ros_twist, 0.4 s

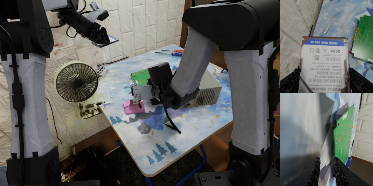R 398 -54 20, 85 14 -51, 50 10 86, 24. L 549 144 179, 46 -50 -73, -74 -68 0, 67. Camera -153 12 461, 76 -1 -64, -5 -100 -4

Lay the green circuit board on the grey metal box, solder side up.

right_twist: {linear: {x: 0.000, y: 0.000, z: 0.000}, angular: {x: 0.00, y: 0.01, z: 0.00}}
right_gripper: {position: 0.023}
left_twist: {linear: {x: 0.000, y: 0.000, z: 0.000}, angular: {x: 0.00, y: 0.00, z: 0.00}}
left_gripper: {position: 0.056}
